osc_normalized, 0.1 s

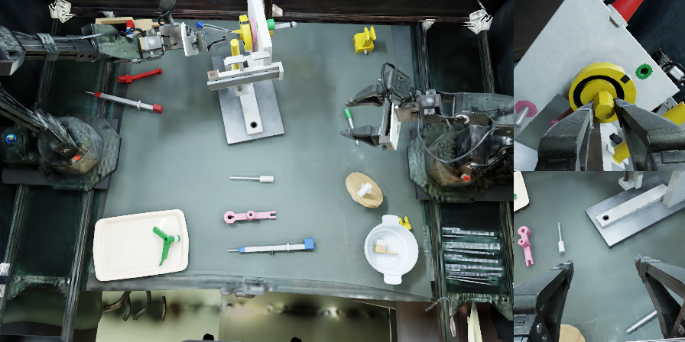R 41 -179 192, 11 86 -49, 98 -18 -11, 64. L 206 67 236, 22 -97 0, -67 -15 72, 20. Camera -303 -5 972, 27 2 -96, 4 -100 -1

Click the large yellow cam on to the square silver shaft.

[0.000, 0.000, 0.000, 0.000, 0.000, 0.000, -1.00, 0.000, -0.002, 0.000, 0.000, 0.000, 0.000, 1.00]
